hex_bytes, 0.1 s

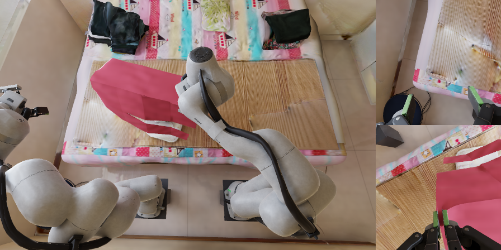R 24 766 367, 0 100 -1, -94 0 35, 10. L -734 769 338, -20 91 37, 94 7 33, 88. Camera 1244, -3 94 34, 100 3 0

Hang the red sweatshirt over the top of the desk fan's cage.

8008007FB800800800FF4800800800800800800000
